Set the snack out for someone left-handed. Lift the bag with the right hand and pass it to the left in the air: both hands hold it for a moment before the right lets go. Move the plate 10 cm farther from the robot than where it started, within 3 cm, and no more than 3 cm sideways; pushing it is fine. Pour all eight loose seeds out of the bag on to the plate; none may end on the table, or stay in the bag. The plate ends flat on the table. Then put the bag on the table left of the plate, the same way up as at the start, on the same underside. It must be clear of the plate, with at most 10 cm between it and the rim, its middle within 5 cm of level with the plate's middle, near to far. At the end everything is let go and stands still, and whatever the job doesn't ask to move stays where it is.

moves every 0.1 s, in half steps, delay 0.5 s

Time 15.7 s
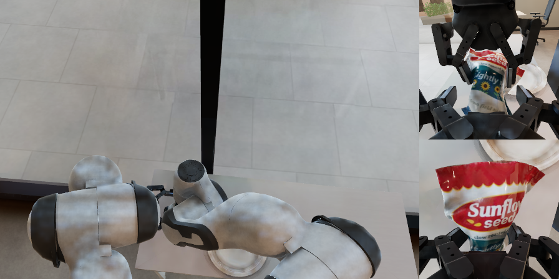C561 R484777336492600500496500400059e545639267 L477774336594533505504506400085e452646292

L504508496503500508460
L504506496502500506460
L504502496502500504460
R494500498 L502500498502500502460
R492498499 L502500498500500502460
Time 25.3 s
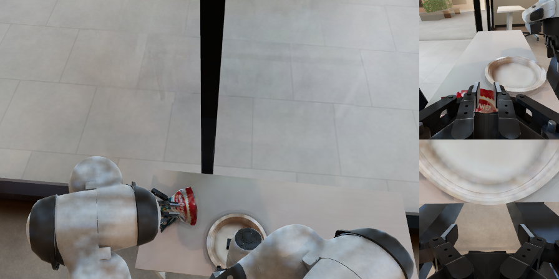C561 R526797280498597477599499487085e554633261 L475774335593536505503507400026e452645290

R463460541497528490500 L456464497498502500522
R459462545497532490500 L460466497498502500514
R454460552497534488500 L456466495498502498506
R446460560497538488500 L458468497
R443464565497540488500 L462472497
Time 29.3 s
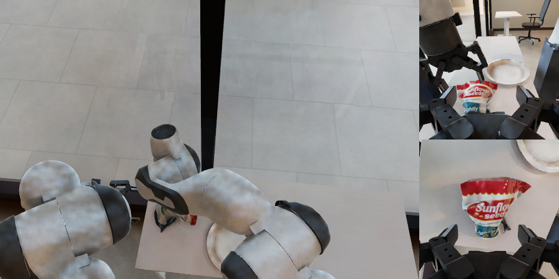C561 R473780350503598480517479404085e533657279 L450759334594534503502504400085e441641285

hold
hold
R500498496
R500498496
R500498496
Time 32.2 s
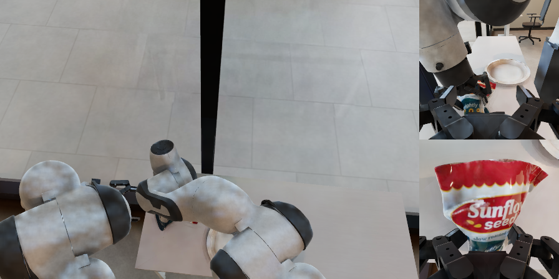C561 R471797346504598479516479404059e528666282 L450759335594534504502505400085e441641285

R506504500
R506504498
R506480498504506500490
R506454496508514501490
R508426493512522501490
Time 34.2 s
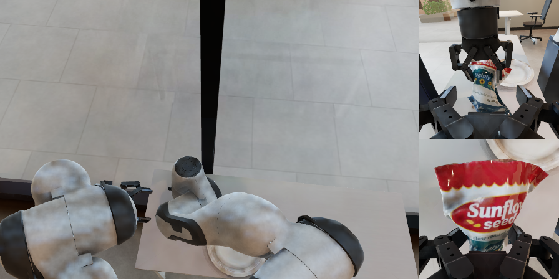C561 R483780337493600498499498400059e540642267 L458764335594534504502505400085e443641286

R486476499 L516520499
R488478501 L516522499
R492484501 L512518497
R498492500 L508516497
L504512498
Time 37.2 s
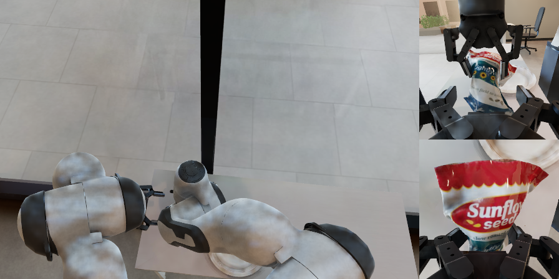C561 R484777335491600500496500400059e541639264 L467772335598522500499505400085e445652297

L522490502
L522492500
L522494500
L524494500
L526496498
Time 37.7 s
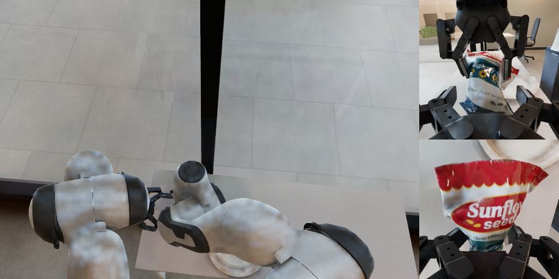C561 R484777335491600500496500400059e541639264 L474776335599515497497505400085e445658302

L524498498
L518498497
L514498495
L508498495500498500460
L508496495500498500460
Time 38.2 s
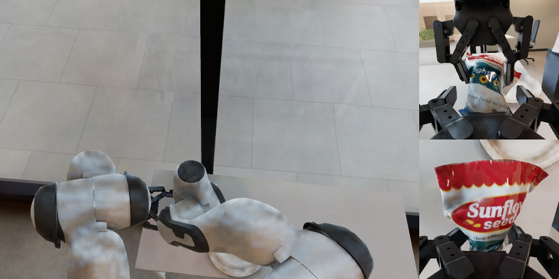C561 R483777335491600500496500400059e541639264 L477776336599513497496505400085e445658302

L506496496500498500460
L506496498500498500460
L506496498500498500460
L504494498500498500460
L504494498500498500460
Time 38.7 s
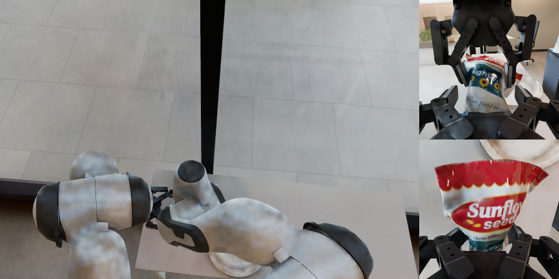C561 R483777335491600500496500400059e541639264 L479776336599513497496505400077e446658302

R500496502 L502492498502498498460
R498496502 L502492498
R498496502 L502492498
R498496502 L502492498
R500496502 L502492498
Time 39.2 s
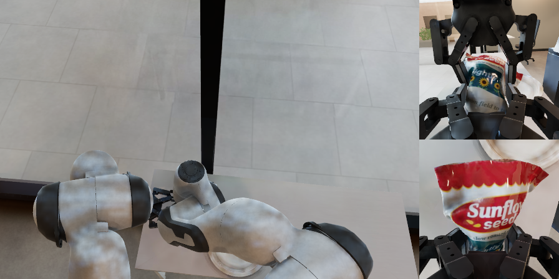C561 R484777335491600500496500400059e541639264 L479776336599513497496505400055e446658302

R500496502 L504492498
R500496502 L504494498
L504494498
L504496496
L504496496
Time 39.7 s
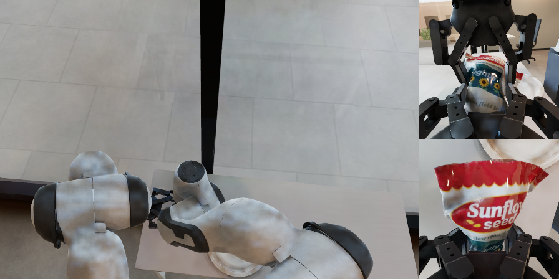C561 R484777335491600500497500400059e541639264 L479776336599514498497506400055e445658301

L502498496
L502498496
L502498498
L502498498
L502498498
L502498498
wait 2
R498502500500500500527
R498502500500500500527
R498502500500500500527
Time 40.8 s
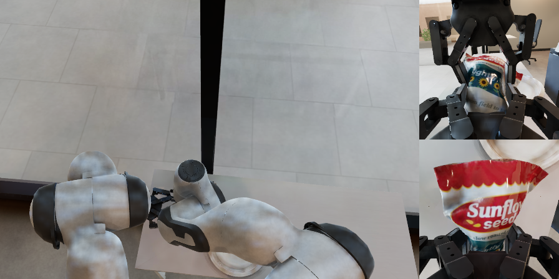C561 R484777335491600500497499400058e541639264 L480776336599513499498506400054e445657301

R496502498500500500519 L498504504500500502460
R492502495500498500509 L495508508500500506460
R489502493 L493510511502500506460
R489504493 L493510511502500506490
R489504493 L493510511500500506490
R491504493 L495510510
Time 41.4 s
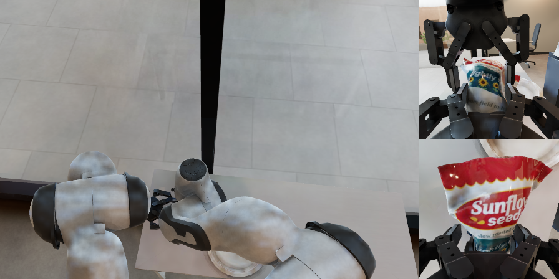C561 R485776336491600500496500400080e542639264 L481774334599510498498505400053e445657301

R494502494 L497508508
L498504504
R512506505
R517506507
R519506507
R519504507
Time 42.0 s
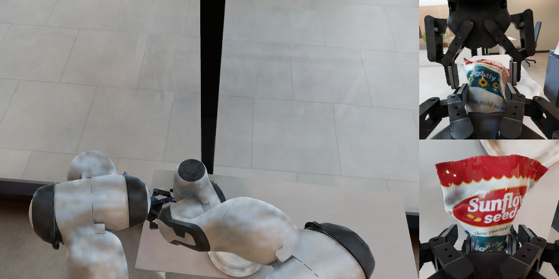C561 R483776335491600500497500400085e542639264 L480775335599512498498506400053e445657301

R516504505
R516476503
R516450501
R525416488500490500500
R538386473498482500500
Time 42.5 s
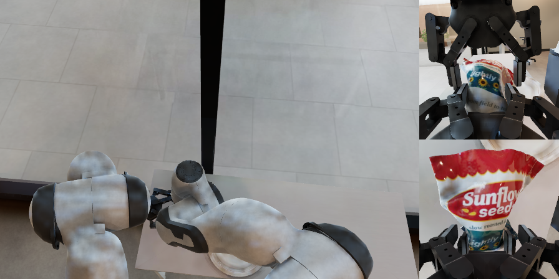C561 R482777335491600500497500400085e541639264 L480775336599512498497506400053e445657301

R554402450496466500500
R573430428496454502500
R583464411494444502500
R587488401494442502500
R580496397492440505500
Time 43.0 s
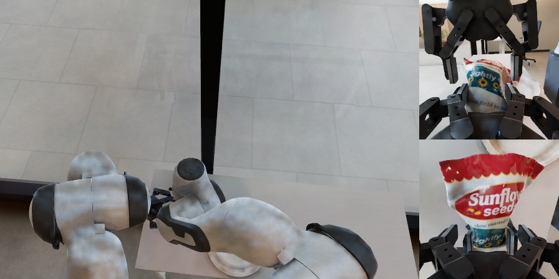C561 R483772336490600500497500400085e543638262 L480775336599512498498505400053e445657301

R576496398492440505500
R573494400494440506500
R573494402494440506500
R573500402494442506500
R573506402494442506500
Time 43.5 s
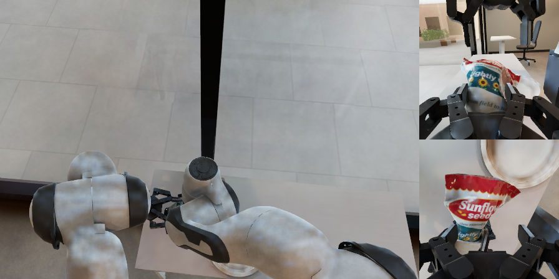C561 R491763327490599496524499403085e552630254 L480775336599513498498505400053e445657301

R571518402495442508500
R569526404495442508500
R555520428496456506500
R551530436498460506500
R549538438498458506500
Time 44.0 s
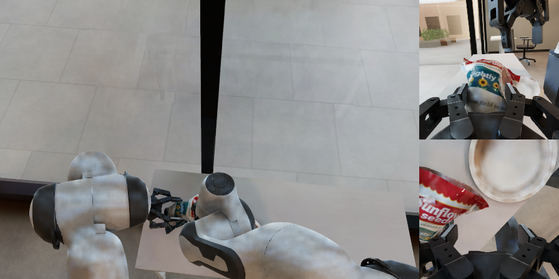C561 R502766313491599489557496418085e558627247 L480775336599513498498505400053e445657301

R546536444500462506500
R548548440498462506500
R548558440498460506500
R544562442498462506500
R546570440498460506500
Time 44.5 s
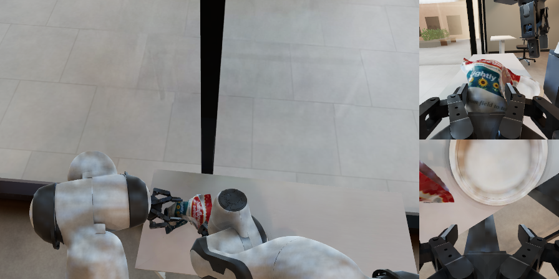C561 R511771300492598483578495438085e560625244 L480775336599513498498505400053e445657301

R548574440498458504500
R546570444498460504500
R542564449496462502500
R539556455496468504500
R533548463498472504500
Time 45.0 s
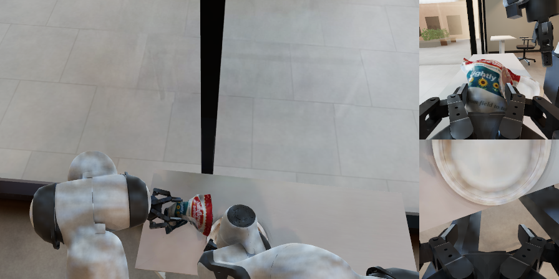C561 R517780290494598480591497458085e558626246 L480775335599513498498505400053e445657301

R530540470498476504500
R526532474498480502500
R520522478498486502500
R519516483500488502500
R519514483500488502500
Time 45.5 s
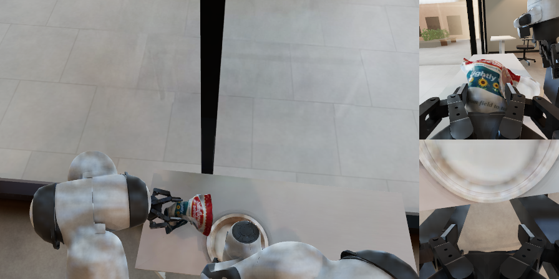C561 R523792282496597477598499478085e553629252 L480775335599513498498505400053e445657301

R519514483500488502500
R521516480500488502500
R521516480500488502500
R519514484500490502500
R515508487498494502500
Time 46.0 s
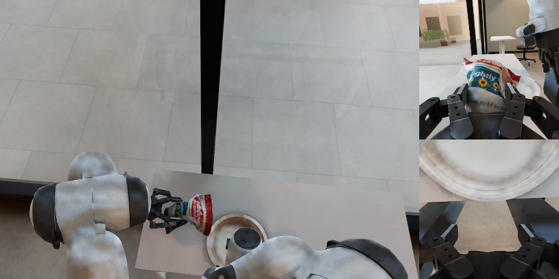C561 R526797278498597476599499487085e550632257 L480775335599512498498505400053e445657301

R513504491
R512502493
R510500493
R510500493
R510500493
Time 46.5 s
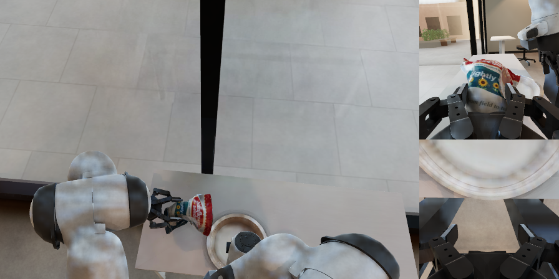C561 R527799276499597476600500492085e548634259 L480775335599512498498505400053e445657301

R508500495
R506500498
hold
hold
hold
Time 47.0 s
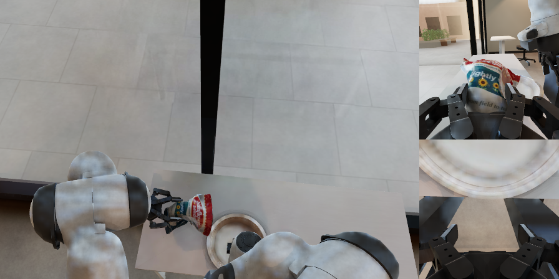C561 R528800276498597476600500493085e549634260 L480775335599512498498505400053e445657301

hold
R499518508
R499538516
R501550538
R498560558
R498550582
R500538600
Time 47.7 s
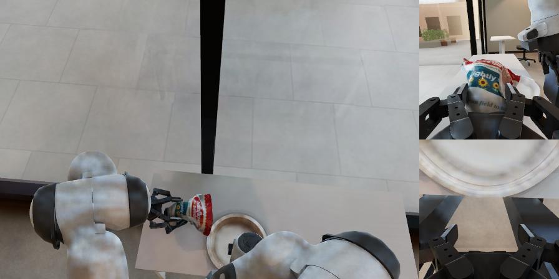C561 R529800275498597476600500493085e549634261 L480775335599512498498505400053e445657301

R504524610
R505514612
R504508610
R504508608
R503508594
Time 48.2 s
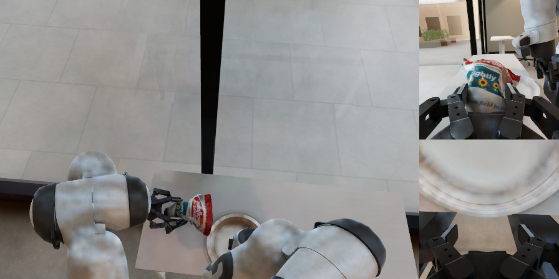C561 R529805282498597477600501493085e547639268 L480775335599512498498505400053e445657301

R504510582
R504488548496498496500
R504464520496498496500
R522428498500500500500
R541392487504502504500
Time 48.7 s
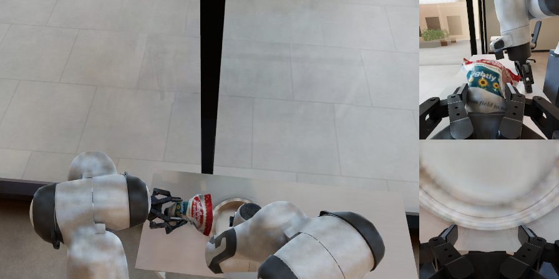C561 R530807301496597478600502493085e548642273 L480775335599512498498505400053e445657301

R577376488511504511500
R608372490517504519500
R630376490520504525500
R638384491524504528500
R634390494526504530500
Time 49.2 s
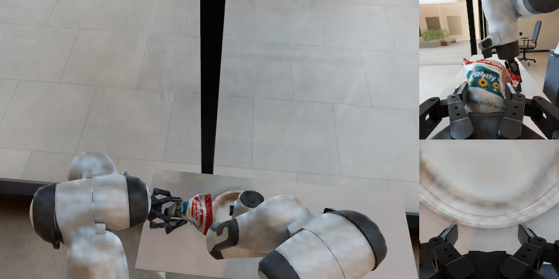C561 R530805309496597477600503494085e548643274 L480775335599512498498505400053e445657301

R626394492526504530500
R618396493527504532500
R612394495525504534500
R602398496525504534500
R594402497525502532500
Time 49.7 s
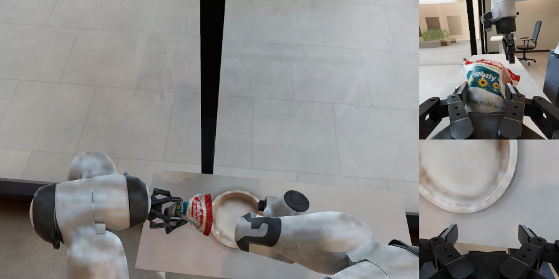C561 R550786310484598490598516491085e565629256 L480775335599512498498505400052e445657301

R572420496520502527500
R550436494516500521500
R521458490509496515500
R503474490503494510500
R493484490498494506500
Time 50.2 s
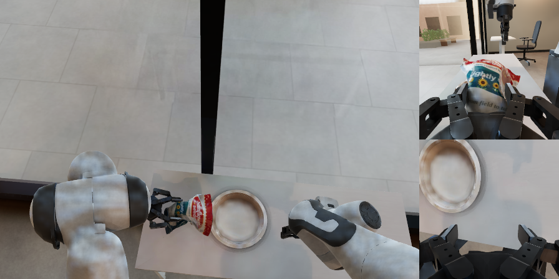C561 R573772311469595504595531491085e576623238 L480775335599512498498505400052e445657301

R491490491498496504500
R493492490498496504500
R493492490498496504500
R495492492
R496492496
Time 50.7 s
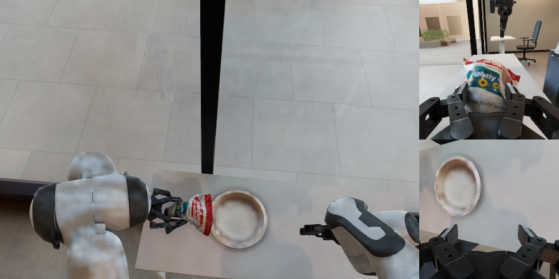C561 R585762312459590516590542493085e580622226 L480775335599512498498505400052e445657301

R496494498
R496496500
R496500500
R496502500
hold
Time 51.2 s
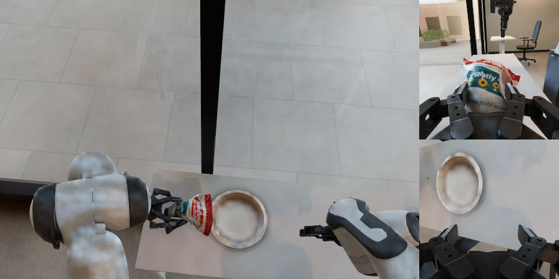C561 R584761311457589514590544495085e581623225 L480775335599512498498505400052e445657301

hold
hold
hold
hold
L517504517502500504490
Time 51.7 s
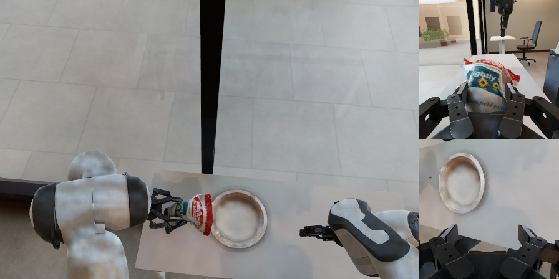C561 R584760311457589514589544495085e581623224 L480775335599512498498505400052e445657301

L535506533502500506490
L556510550503500510490
L571516563501500516490
L578518570499500518490
L581514564496496530490
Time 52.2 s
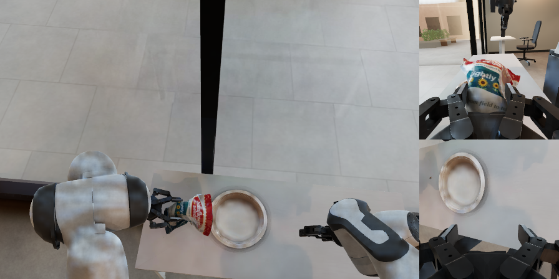C561 R583760311457589514589545495085e581623224 L480775336599512498498505400052e446657301

L579508556493492541490
L565498537490490549490
L554484518488488553490
L542474503486486553490
L534470495488486551490
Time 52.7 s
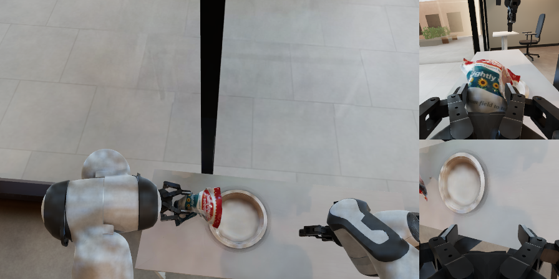C561 R583760311457589514589544495085e581623224 L490777344599517500498508400052e452657300

L530468494488486549490
L530470494490486547490
L530472494490486547490
L530474494490488549490
L530474494492490549490
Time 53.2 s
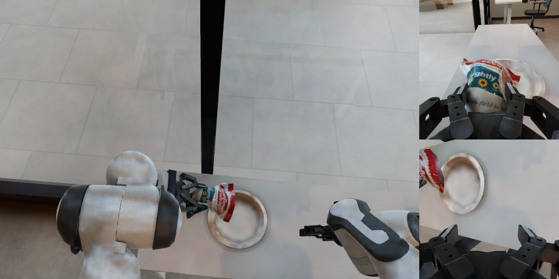C561 R584760311457589515590544495085e581623224 L501780350590544501499504400052e462649292

L528474496494490549490
L530472500494490549490
L528472502496490548490
L530472504498490548490
L535470509502490548490
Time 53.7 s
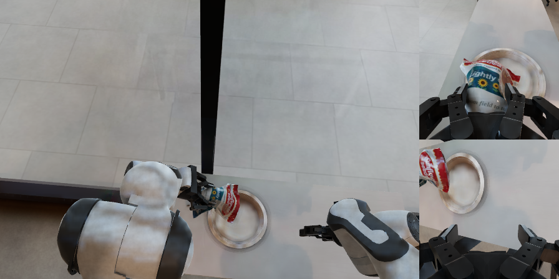C561 R584761311457589514590544494085e581623224 L508778349574568502504499400052e468639280

L539470511504490546490
L541468515508490546490
L540468519509488543490
L536470521511488539490
L530472524510488531490
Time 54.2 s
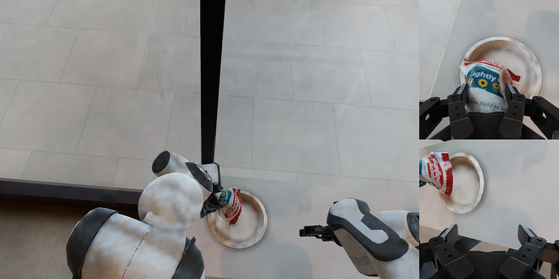C561 R584761311457589514590544494085e581623224 L515777347551586499506496400052e474636272

L526476524510490525490
L522480526512490523490
L520484527510490521490
L522486524510490521490
L520488525507492513490
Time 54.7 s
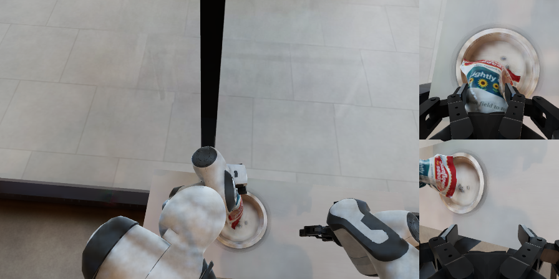C561 R584761311457589514590544494085e581623224 L523775345525597499508497400052e480635266

L522486522507492513490
L522486522507494515490
L518486523507494513490
L518486523507494508490
L516488521506494504490
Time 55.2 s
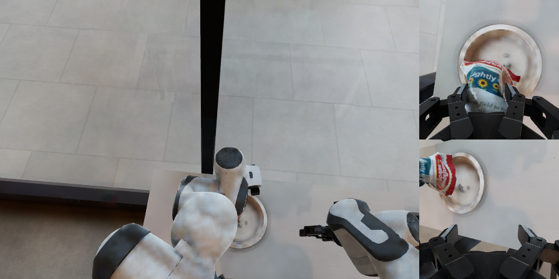C561 R584761311457589514590544494085e581623224 L525773345511599502511501401052e484636263

L510488521506494502490
L508486521504496502490
L510486519506496502490
L509488517
L509492509
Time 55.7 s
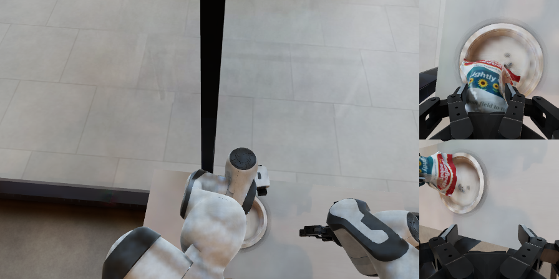C561 R584761311457589514590544494085e581623224 L527773346504600503511503401052e487637262

L504496504
hold
hold
hold
hold
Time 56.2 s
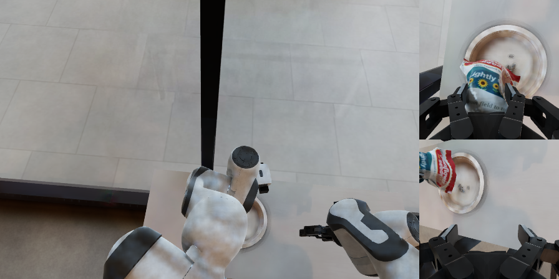C561 R584761311457589514590544494085e581623224 L528771348503600505513505401052e487637262

L485502493499502492490
L473502484499502482490
L450504472498504468490
L430502457494506454490
L416494446496508444490
L409484441498510442490
R477506508496508498462 L409478439499510440490
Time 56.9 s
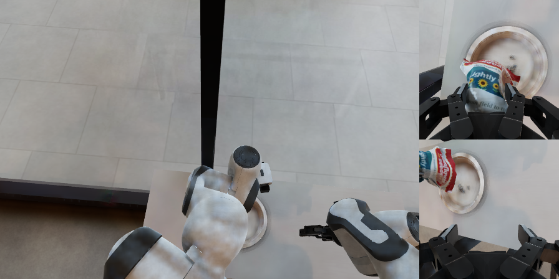C561 R584761311457589514590544495085e581623224 L528771348504600505514505401052e486637262

R455512518494516496462 L415476438502510442490
R430518527491526493466 L431478441502510446490
R412526531489530493476 L444480448502510450490
R406530527487534491486 L454482455502508454490
R431528515488528495500 L473482466503506466490
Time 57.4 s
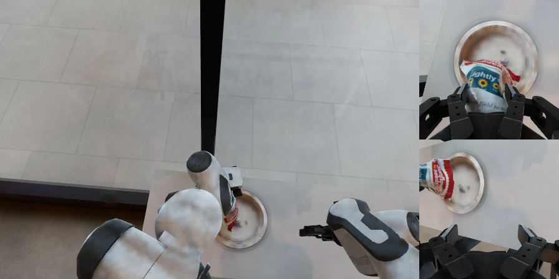C561 R584761311457589514590544495083e581623224 L516776343529596500514496401052e477634266

R435528517488528495500 L472484470506506467490
R436526523490532495500 L470486470505504465490
R426526534489536493500 L461488467505504460490
R438522529492530495500 L464490475505502465490
R432524531489530493500 L460496477505502465490
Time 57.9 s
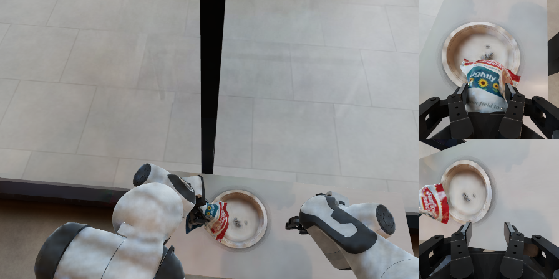C561 R570763317463592516590540481047e578622229 L501776334554584496509490401052e465631267

R432526533489532493500 L460502479505502465490
R425528540487536493500 L458506475503504462490
R438524533490528495500 L466506481504502470490
R436528533489528493500 L462510481506502469490
R437528537489532493500 L461510483506504467490
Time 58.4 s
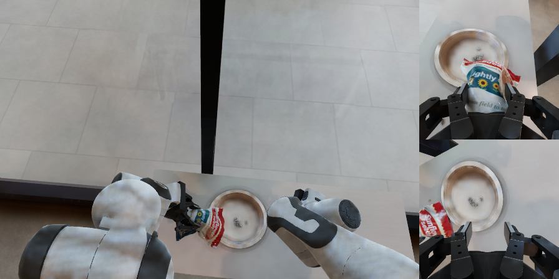C561 R559766320469594516588535467047e574623235 L495776329567574494505487401052e461631269

R429530540489536491500 L456512481505506463490
R440526533491528493500 L461510487506504469490
R437528535491528493500 L457514487506504467490
R435528537491532493500 L457514485505504465490
R429528542489536491500 L452516482505506461490
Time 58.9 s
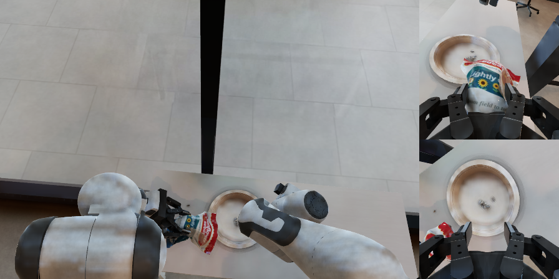C561 R544770325475596515582529450047e567625245 L486777324579560492502485401052e457634276

R445524536491530493500 L461514487506504467490
R445526538491530493500 L459516489506504469490
R443528541489532491500 L463514489506504467490
R435528543487536491500 L461512487505504465490
R447524538489528491500 L469508490506502471490
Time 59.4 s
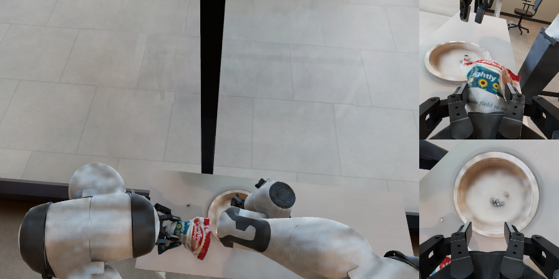C561 R530773330482598512573522436047e562628253 L478780319589545490498483401052e452641286

R443526541489528491500 L473508494508502475490
R443528541487532489500 L482504497508502477490
R435528545487536489500 L488500499508502477490
R449522542489528491500 L492496503508500479490
R447528544491528489500 L498496504511500483490
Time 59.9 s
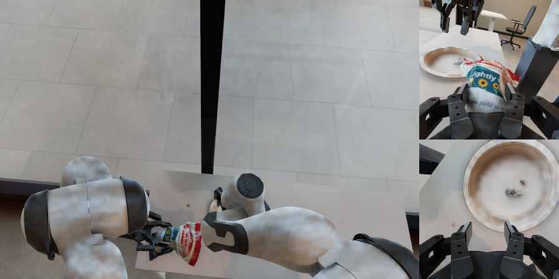C561 R516777335488599510562516423047e554632259 L470783315594531487493481402052e446651296

R447534544489530489500 L503494508511500487490
R440538549489534487500 L509490507511500489490
R453532544491528489500 L511488509511500489490
R461540543495526490500 L511486507511498489490
R473546538495522492500 L507490508509498491490
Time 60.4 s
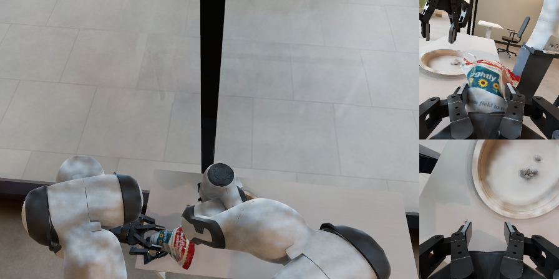C561 R504780340492600506551509414047e545637264 L465785313596524486491480402052e441658301

R481546536495522492500 L502494504506498494490
R484544531496520494500 L500496504
R486536529498518494500
R492524523498514496500
R495518518498512496500
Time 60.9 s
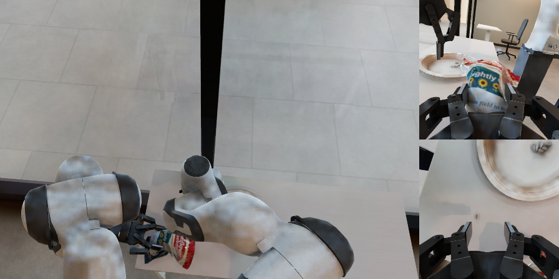C561 R491786345497600502537503407047e535646269 L466785313597520486489483402052e440660302

R497514518498512496500
R499514516498512498500
R501514516498512498500
R501516516498510498500
R501514516498510498500
